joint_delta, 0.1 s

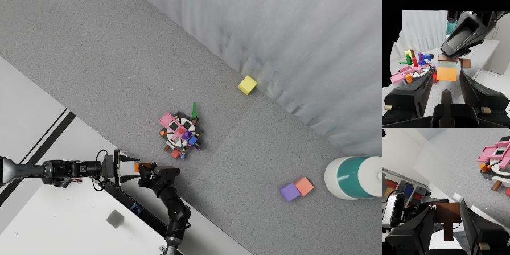R joints 26 76 -57 63 49 -26, 241 -4 170, 24 84 -49, 51 -54 -67, 46. L joints -49 62 -21 0 -28 1, 214 30 141, 65 -75 -13, -76 -65 -9, 52. Camera 274 -165 1503, 13 9 -99, 61 -79 1

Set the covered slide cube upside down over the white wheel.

R500500500500500500454 L502508496506490497499
